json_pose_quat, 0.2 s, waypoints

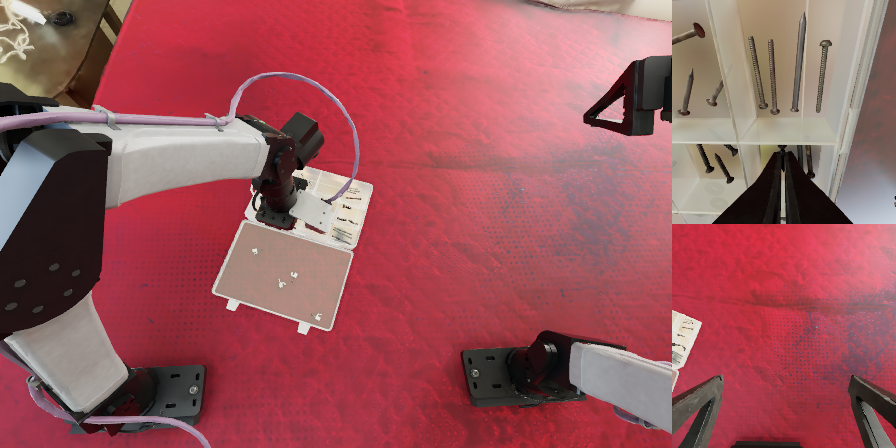R 279 -351 319, 48 0 -88, 2 -100 1, 90. L 305 85 16, 4 -1 -100, -93 35 -5, 2. Camera 50 12 562, 40 -4 -92, -5 -100 2
{"right": {"position": [0.279, -0.351, 0.319], "rotation": [0.001, 0.968, 0.010, 0.249], "gripper": 0.090}, "left": {"position": [0.305, 0.085, 0.016], "rotation": [0.015, -0.568, 0.823, -0.018], "gripper": 0.002}}

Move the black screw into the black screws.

{"right": {"position": [0.279, -0.350, 0.319]}, "left": {"position": [0.307, 0.085, 0.020], "rotation": [0.017, -0.568, 0.822, -0.020], "gripper": 0.000}}
